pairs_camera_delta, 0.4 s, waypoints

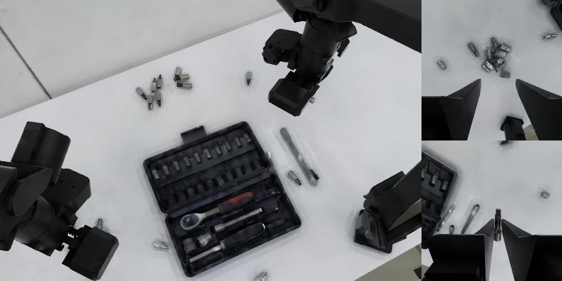R 176 -92 721, 2 46 89, 58 -73 36, 8. L -225 161 590, -1 45 89, 91 37 -18, 50. Camera 703, 0 -43 -90

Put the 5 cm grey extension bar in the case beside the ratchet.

R: position x=-71 y=+129 z=-34 rotation rx=-0.2 ry=-0.3 rz=+0.0 grip=-8 | L: position x=+0 y=+0 z=+0 rotation rx=+0.0 ry=+0.0 rz=+0.1 grip=-1
